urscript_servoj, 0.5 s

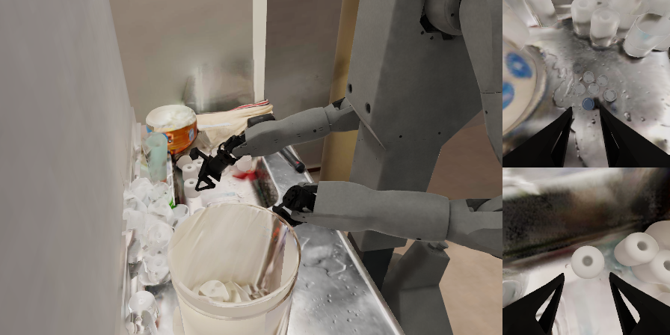R joints 4 -2 -3 78 -10 -32 -10, 564 -281 56, 65 -13 -75, -21 -98 -1, 72. L joints -14 25 -24 -106 42 35 -37, 461 175 156, 67 2 -75, 2 -100 -1, 43. Torso joints -65. Base. Camera 547 841 909, -13 -81 -58, -99 15 0
servoj([0.0700, -0.0278, -0.0487, 1.3670, -0.1738, -0.5575, -0.1719]) # right
rq_move(50) # right
servoj([-0.2368, 0.4289, -0.4235, -1.8563, 0.7336, 0.6050, -0.6473]) # left
rq_move(133) # left
set_torso([-0.065])
set_base([0.000, 0.000, 0.0000])

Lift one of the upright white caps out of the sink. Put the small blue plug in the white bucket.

servoj([0.0042, -0.0586, -0.0218, 1.2466, -0.1979, -0.5019, -0.1663]) # right
rq_move(55) # right
servoj([-0.2000, 0.4151, -0.4403, -1.7903, 0.7200, 0.5787, -0.6238]) # left
rq_move(140) # left
set_base([0.000, 0.000, -0.0004])
